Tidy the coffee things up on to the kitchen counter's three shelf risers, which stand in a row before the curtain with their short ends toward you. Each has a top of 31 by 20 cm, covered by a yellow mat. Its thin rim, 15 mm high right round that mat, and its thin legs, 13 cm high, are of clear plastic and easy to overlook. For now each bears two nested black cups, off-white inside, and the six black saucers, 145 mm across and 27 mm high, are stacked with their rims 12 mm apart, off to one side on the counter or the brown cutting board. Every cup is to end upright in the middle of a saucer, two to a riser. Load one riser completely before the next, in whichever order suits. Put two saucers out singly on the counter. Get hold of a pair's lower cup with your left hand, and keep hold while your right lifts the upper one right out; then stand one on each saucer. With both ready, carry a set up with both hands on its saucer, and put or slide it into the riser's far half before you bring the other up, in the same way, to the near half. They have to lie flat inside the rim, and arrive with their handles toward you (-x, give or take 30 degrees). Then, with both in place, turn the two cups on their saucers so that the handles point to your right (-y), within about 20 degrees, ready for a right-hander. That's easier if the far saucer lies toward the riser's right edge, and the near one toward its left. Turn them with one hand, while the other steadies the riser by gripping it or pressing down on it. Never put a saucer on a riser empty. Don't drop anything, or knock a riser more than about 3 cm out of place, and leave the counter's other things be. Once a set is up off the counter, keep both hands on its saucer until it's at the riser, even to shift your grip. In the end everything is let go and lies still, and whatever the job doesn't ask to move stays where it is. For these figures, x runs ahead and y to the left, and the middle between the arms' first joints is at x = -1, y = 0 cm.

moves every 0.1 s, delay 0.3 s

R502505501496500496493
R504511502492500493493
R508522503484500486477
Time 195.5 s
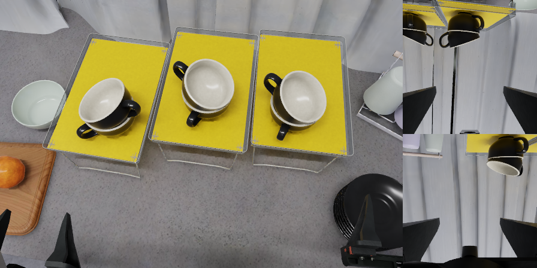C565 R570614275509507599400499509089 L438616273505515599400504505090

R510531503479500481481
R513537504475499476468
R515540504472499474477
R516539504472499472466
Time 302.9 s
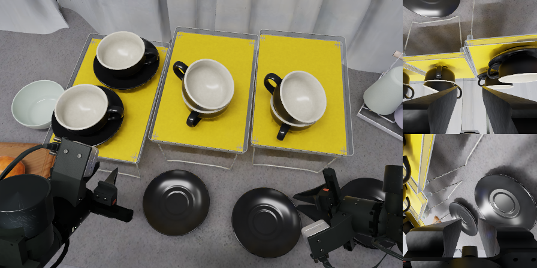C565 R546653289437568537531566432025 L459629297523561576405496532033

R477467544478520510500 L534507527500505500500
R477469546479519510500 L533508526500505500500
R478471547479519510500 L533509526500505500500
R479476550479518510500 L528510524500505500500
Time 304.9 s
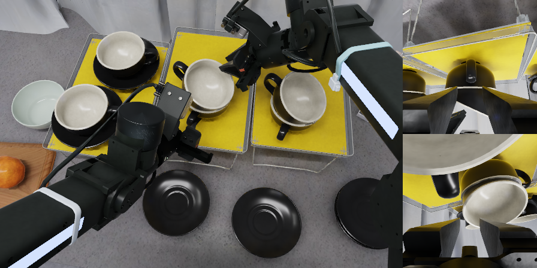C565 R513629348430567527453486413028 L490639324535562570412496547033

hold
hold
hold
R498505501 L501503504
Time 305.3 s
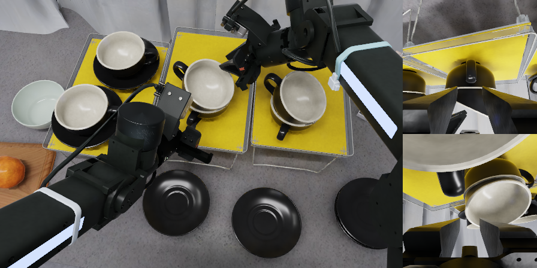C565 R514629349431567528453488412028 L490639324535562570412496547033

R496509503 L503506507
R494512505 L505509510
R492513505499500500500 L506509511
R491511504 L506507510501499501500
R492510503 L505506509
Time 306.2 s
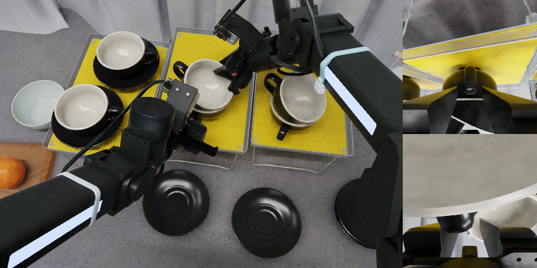C565 R511636351431567527453487412028 L492644329534562570412496547026

L501499500501500500484
L500499500500500500484
R500499501500501500472
R500498501500500500472
R500499500500500500485
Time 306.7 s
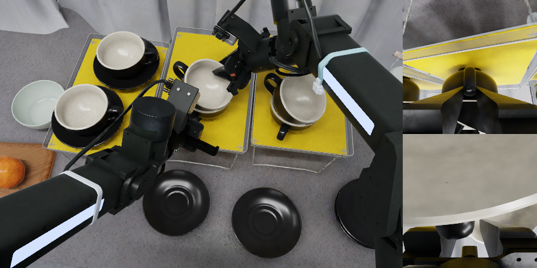C565 R510636351431567527453487412028 L493644329534562570412496547017

R499499500500500501495 L501500500
R499499500500500501495
R500499500500500500495
R500491500
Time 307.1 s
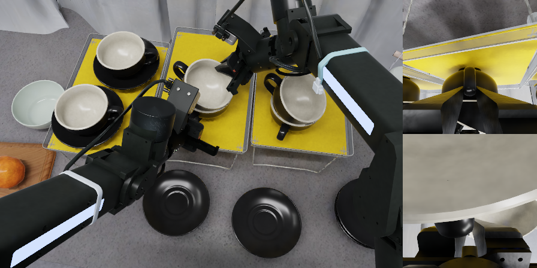C565 R510636351431567527453487413006 L493644329534562570412496547017

R500484500
R505473499
R510465498
R514465498
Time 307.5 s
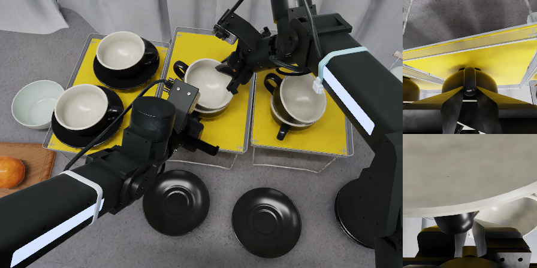C565 R511635351432568527452487413006 L493644329534562570412496547017

R515467498501498503495
R506478496500498504495
R498487495500497504495
R494491495500497504495
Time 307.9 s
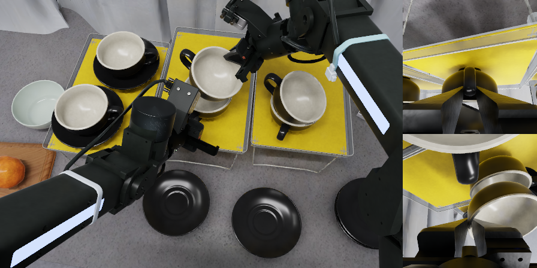C565 R516627352434570528451488414006 L493644329534562570412496547017

R493491496501497504495
R493491497501498504495
R493489498501498504495
R495489499502498504495
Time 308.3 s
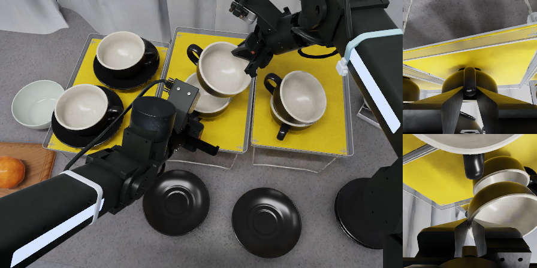C565 R518625351434570528451488414006 L493644329534562570412496547017

R497494499
hold
hold
hold
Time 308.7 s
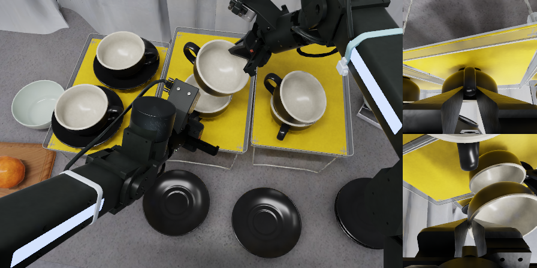C565 R516622351431567527453487413006 L493644329534562570412496547017

hold
R506496494500497500495
R511492487500494501495
R522486474500487501495 L499491500
R529481465501483502495 L499482500
R531484454502477501495 L487471500500499498490
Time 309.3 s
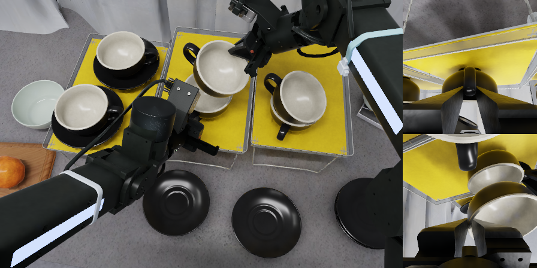C565 R517622350430567526455487412006 L493644329534562570412496547017

R528489447503473501495 L476461502501498495490
R518502442504470499495 L462460490505493493490
R509513439505468498495 L454467474506490493490
R502520443507467497495 L462479455507488494490
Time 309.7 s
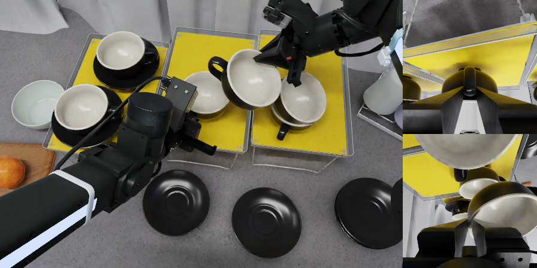C565 R528615339426566513475491404006 L490640328534565568412497547017

R502525447508467495495 L472483447510487496490
R503528450508466493495 L482490443511486497490
R503529451508466493495 L488495442511486498490
R503529452508466492495 L496509446509485499490
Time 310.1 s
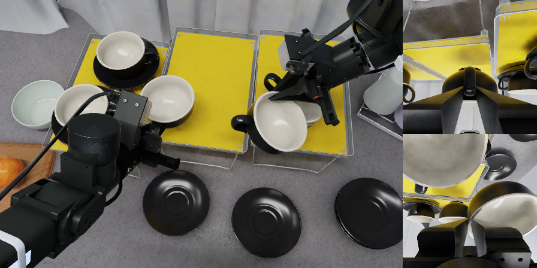C565 R532620321427567491512500401006 L473634314527561574406500534017

R503528454507465492495 L503520450507485499490
R503528457508464491495 L510536463503487498490
R504529457507464491495 L515544476501487498490
R505529458507464490495 L517549488498488498490
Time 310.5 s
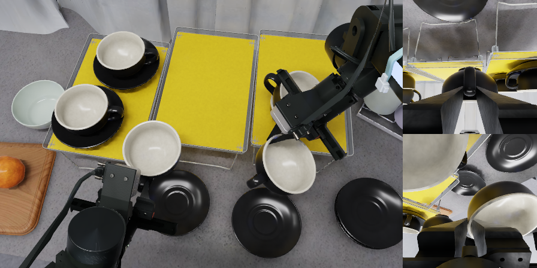C565 R532631306440575473551511415006 L471639289515556581402496522017

R506528460507464489495 L518548495497489497490
R505529463506463487495 L511540502500491497490
R504529466506463486495 L504532504503493497490
R501531470505463485495 L498519506505495498490
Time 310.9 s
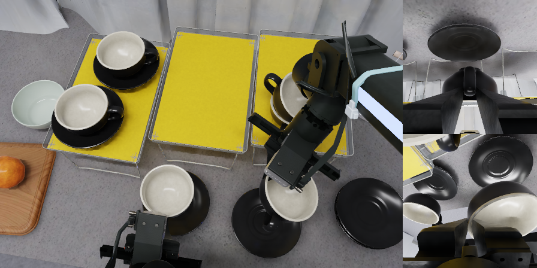C565 R530641293461584462583515446006 L478660277506563578401493513017

R499531474504463483495 L497510507505496498490
R497535479502465482495 L497502505504497499490
R498538481500467480495 L496500502502498500490
R505539486499478483495 L495499500
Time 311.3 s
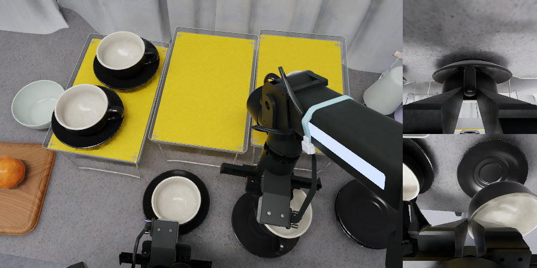C565 R526652283489592461599507489006 L481674277504564577400496509017

R511538491498486487495 L495499500
R516530495498494490495 L495499500
R517522496498495491495 L495499499
R516509495498497492495 L495500500
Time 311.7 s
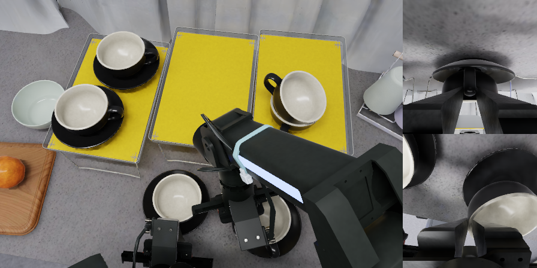C565 R520667278513593465597494522006 L481674278504562578400497508017

R516502494498497492495 L496500500
R515501495498497493495 L497499500
R515501495498497493495
R515501495498497493495
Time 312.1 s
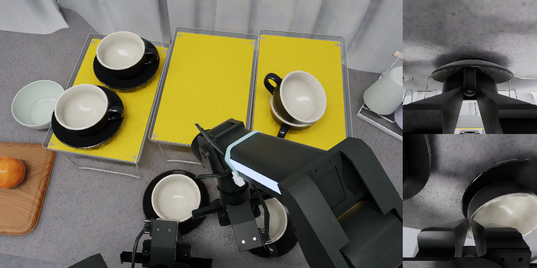C565 R520673279515593466597493523006 L481674278504562579400497507017

R515501495498497493495
R512500495498497494495
R508499495498498496495
R505499496498499497495
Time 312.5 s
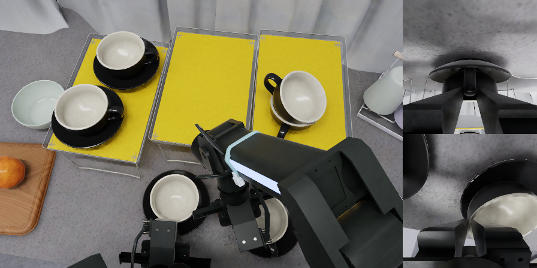C565 R521674279517593466597491524006 L480674278503562579400496507017

R503498498
R502498499
R501499499
hold
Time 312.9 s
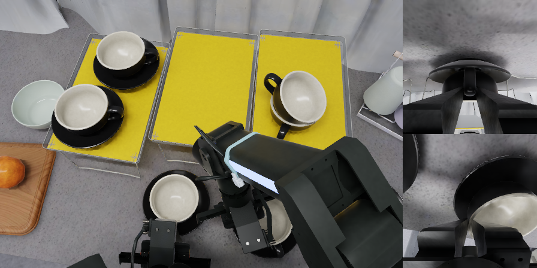C565 R523674278521591465596488526006 L480674278503562579400496507017

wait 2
R500501500 L501502501
R500503499 L500503501
R500503500500500500525 L501503500500500500520
R500502501501500501525 L500503500500500500520
R499502501501501501519 L500503499499500501517
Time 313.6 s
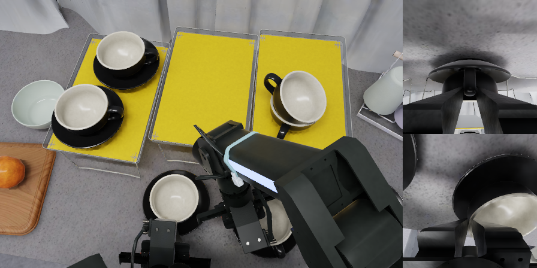C565 R523674278522591464595487527006 L480674278503562579400496506017

R497502502 L500505497
R495502503 L500506496497502501500
R495502503 L500506496498502501500
R496502502 L502505497
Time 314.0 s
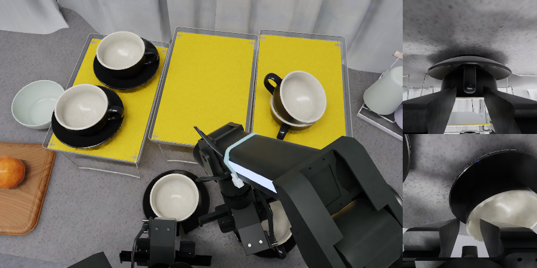C565 R524674277524590464595485527030 L480674279501560580400496504036

R497501501 L501503498
R498500500 L501502498
R498492502 L500495490
R498485503 L499488482
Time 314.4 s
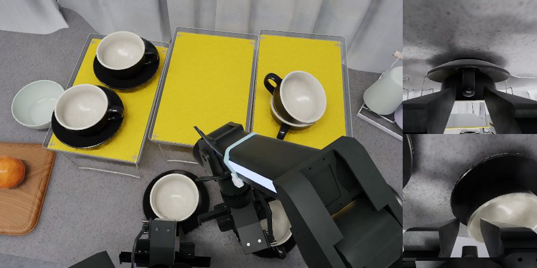C565 R524675278523591465595486526030 L480675278502561580400496505036

R500477501501502503500 L501482479503508504500
R503473499501505504500 L502480480506515509500
R509478496504513510500 L509481488511526514500
R514484493506518514500 L516483496514533517500
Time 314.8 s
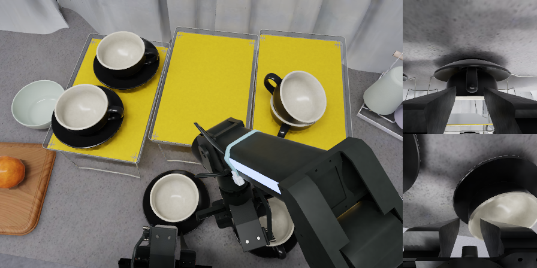C565 R523671279521592466596487526030 L481672274504561579401495509036

R519493492509522518500 L523486502515537518494
R519498494511522520500 L526488504516539519494
R520502493511522520496 L526490503516540519493
R520504493511522519500 L526492502516541519500
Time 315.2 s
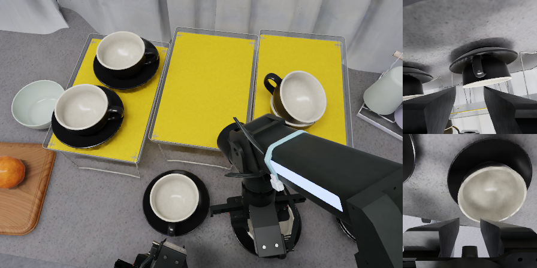C565 R528663276503595469600499509030 L484667270521555581411476539035

R520506493512522519500 L525496500516541519500
R521507493512522519500 L524499498516541520500
R521509494513521519500 L524503496516541520500
R521510495513521519500 L522505495515541520500
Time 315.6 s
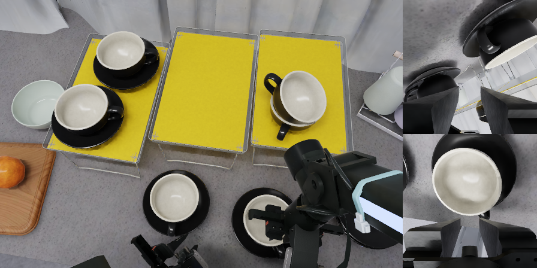C565 R539664271474595484595523480027 L494663273546549574446449567028

R520511496513520519500 L521509493515541520500
R519512498514520519500 L520511492514541520500
R513515501514519518500 L519516492514541521500
R509516504514518516500 L518518492513540520500
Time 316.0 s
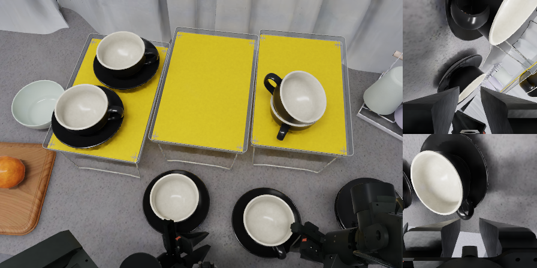C565 R549668265451587506578547458027 L503664273567550555496429570028

R502516510511512511500 L516524493511535518500
R498515513508506505500 L515526495509531515500
R495512513505502502500 L513528498505519510500
R494511509 L512527499501510504500
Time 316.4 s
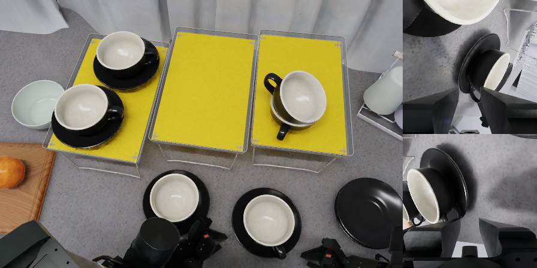C565 R554676263438573530553567448027 L513668272574560531543423547028

R496505506 L507517498499504501500
R499501504 L504506498
R499499502 L502499498
L502500497
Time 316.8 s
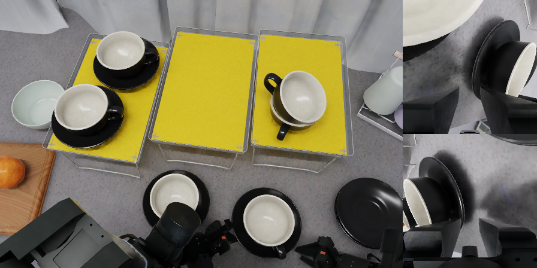C565 R553681266437569535549571449027 L518678272572567520560427531028

L501501497
L501501497
R499499499 L501501497
L500500498
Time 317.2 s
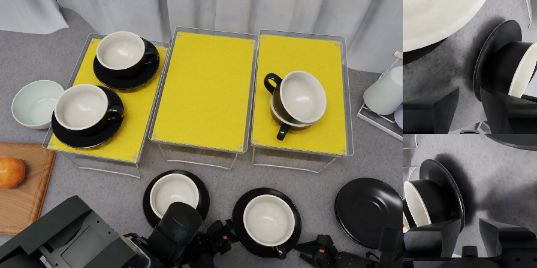C565 R553681267437569536549571450027 L518679272572567520560426531028

hold
hold
hold
hold
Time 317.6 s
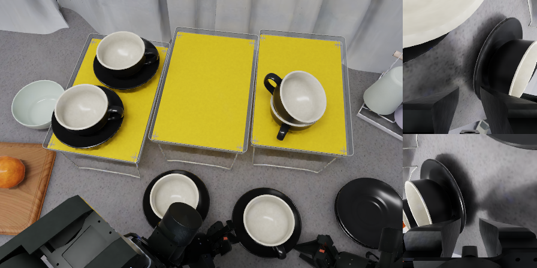C565 R552681267437569536549571450027 L519679271572566519560426531028

R497502502 L504502502
R494503505 L507504504
R492505508 L510506506
R492507511 L510508506
R494507511 L510508506
R496506511 L508507506
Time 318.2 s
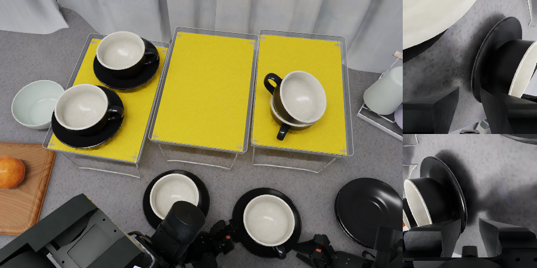C565 R550682267436568535549572450027 L520679272573566518560426530028

R499504508500502499474 L504504504500498501473
R501502505500501499474 L500502502500498501473
R502501503500501499486 L499502501500499501486
R503503502500501498493 L499503501500499501493
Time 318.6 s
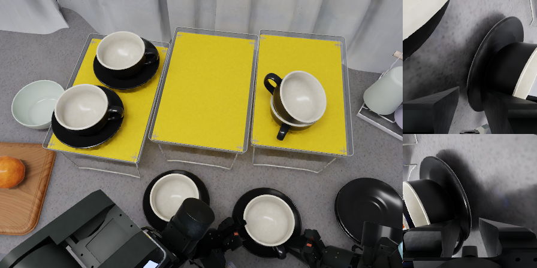C565 R547684270436568535548572450020 L524682274573566517560426530021

R503503502500501498493 L499502501500499501493
R503503502500501498493 L499502501500499501493
R503503502 L499502500
R503502502 L498502500
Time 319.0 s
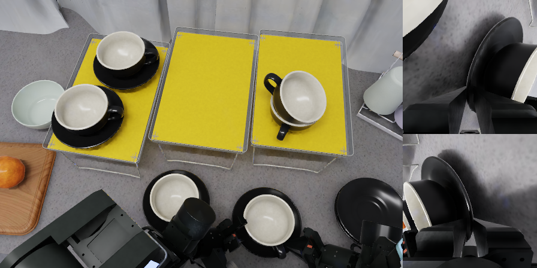C565 R547684270435567536548573451008 L524681274573566518560426530009

R503502501 L499502500
R503502501 L499502500
R503497501503501502493 L499497500502499497493
R503492501506501505493 L498492500504499493493
R502486501510501509493 L498486501507500488493
R501482503513500510494 L499482501508501486494
R500469505512500509495 L498468503507501487495
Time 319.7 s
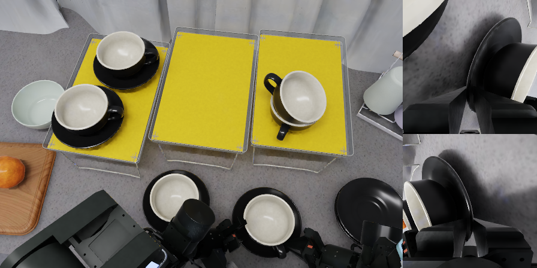C565 R547683270434565537547574452008 L525681274574564520558424529008

R499456509513499506500 L498454507507501489495
R497443514511500505500 L496441513506501492496
R495441515506500503500 L493439514503502495496
R489443517503501502496 L488441516502503498496
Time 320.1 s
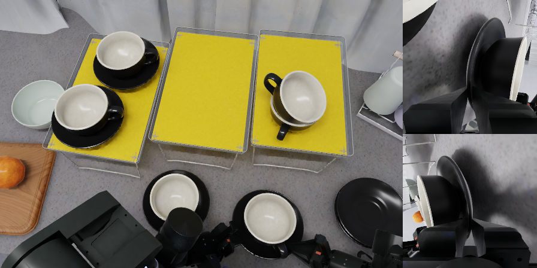C565 R547676269428555542537582457005 L524674273582553524547415524006

R484447519 L483445518501504499496
R479452524501502501496 L477452523501504499496
R475455529 L474455528502504499496
R471463534502502502496 L469462534502504499496
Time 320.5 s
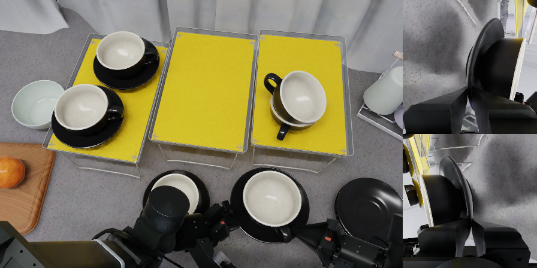C565 R544656275427551546535586462005 L520653279584548525544413522006

R468468538502502502496 L467466539503504499496
R466475543503502502496 L465473543504504498496
R467480546504502501496 L466478546505504498496
R469489548504502501496 L469487548505504498496
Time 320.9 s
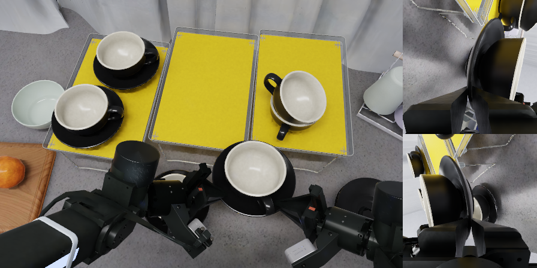C565 R534642284428552547534584459005 L511640289584550521545414523006

R471493550504502501496 L470491550505504498496
R477501551504502501496 L476498551506504498496
R481506551505501501496 L480502551506503498496
R489510544505500501496 L488507544506503498496
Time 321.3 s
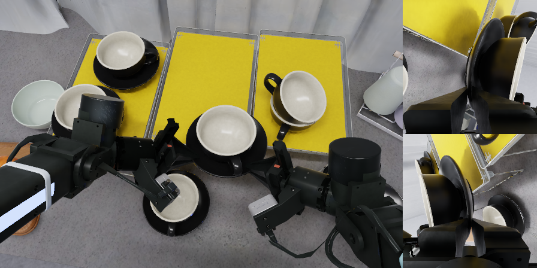C565 R522639301430552549533584457005 L498637306585550518546414523006

R495511537505500501496 L494507537505502497496
R499507526502500499496 L499504526504502499496
R501503519500499497496 L501500518503502502496
R502498511501499497496 L501495511504502501496
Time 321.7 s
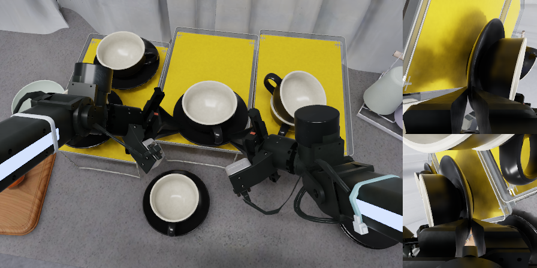C565 R515645317431552550532584456005 L492643323585551517547415522006

R501497506503499499496 L500494506504502500496
R500495504504499500496 L500493504504502498496
R500495504504499500496 L499493504504501498496
R500495504504498500496 L499492503504501498496
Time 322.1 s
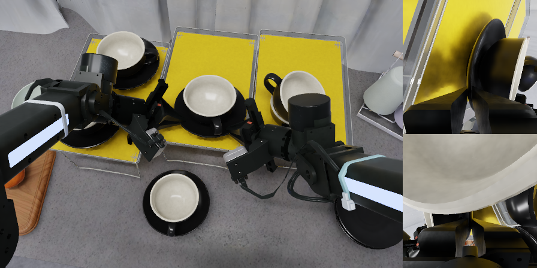C565 R515648322432555549533582453005 L492645328583553516549416523006

R500495504504498500496 L499492503504501498496
R500495504503499500496 L499493503503501498496
R500495503503499500496 L500493503503501498496
R500496503 L500493502503501498496
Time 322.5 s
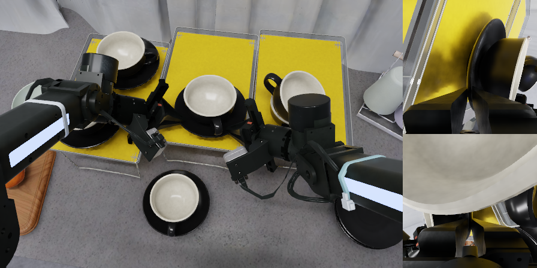C565 R515648322432555549534582454005 L492645328583553516550416522006

R500496502 L500494501
R500497501 L500495501
L500496500
L500497500
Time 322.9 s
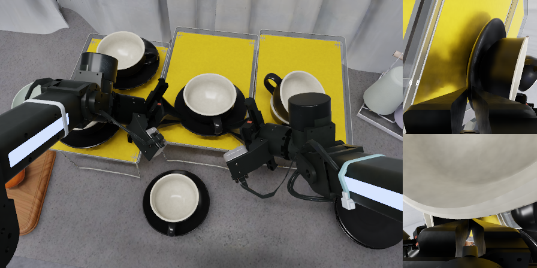C565 R515647323432555549534583456005 L492645329583553517549415520006

L500497500
L500498500
hold
hold
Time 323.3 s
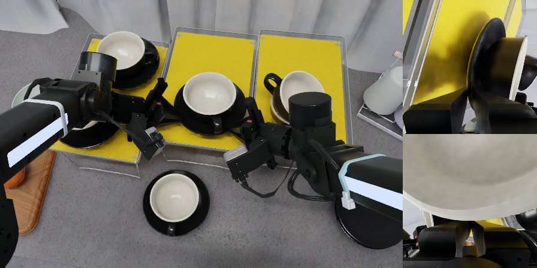C565 R515647323432554550534583457005 L492644329584552517549415519006

hold
hold
R501503502498500499496 L501502502498500502496
R502506504496500497496 L502505503497500505496
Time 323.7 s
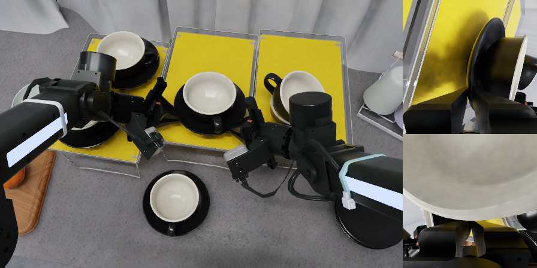C565 R515647323432554550534583457005 L492644329584552517549415519006

R504510504494500495496 L503509504497500507496
R505516502492501493496 L504515502496500508496
R504518500493501492514 L503517500496500509514
R503518499494502492506 L502517500497500509505
R502515497494501493506 L501515499496500509505
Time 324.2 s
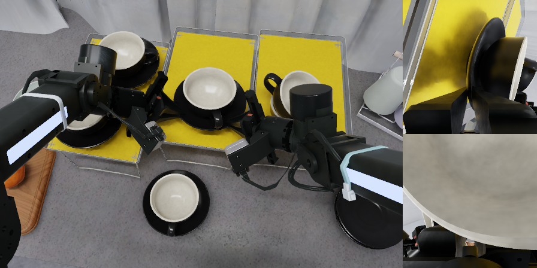C565 R516646325431556547535582454005 L492643331583554516551416521006

R499511495493500495500 L501516497494499509500
R498509493493499496500 L501515495495499508500
R497509492493499497500 L501513495495500507500
R501505487494499498500 L497510493496500506500
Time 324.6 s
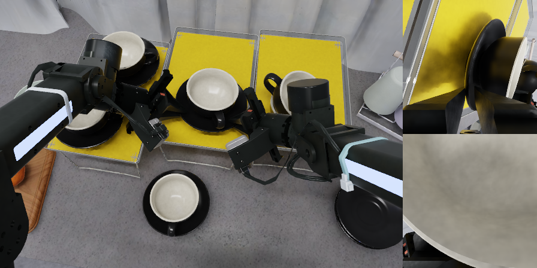C565 R518648327437562546540577451012 L493644332579559515556420521012

R505500482495500498500 L493506491496500505500
R507491478494503499500 L492500490497499504500
R509485479492506500500 L493491492497499504500
R504487481483516502517 L492492484497497504500
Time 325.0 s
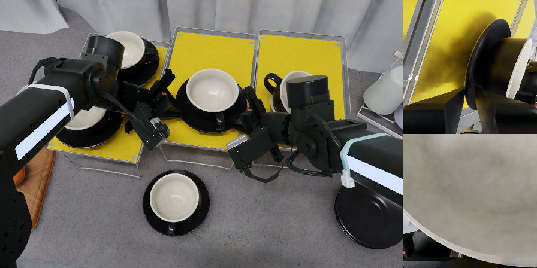C565 R519647324438566543542574448013 L492645331577563513559423522013

R500492482476525504517 L486500473494494506500
R494499483472532505524 L480512463494491507506
R491502485472536506516 L477521459494490507506
R489504487474538507522 L478529457495489507506
